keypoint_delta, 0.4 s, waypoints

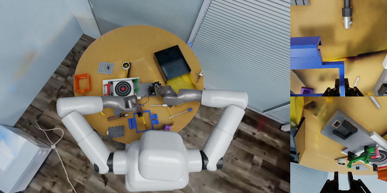R 44 1066 428, -33 78 53, -74 13 -65, 20. L -24 1157 265, 23 97 3, -19 1 98, 9. Camera 1227, 0 95 31, 100 0 0

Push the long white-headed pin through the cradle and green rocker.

R518499504496502495507504497 L479453540496500497493501516
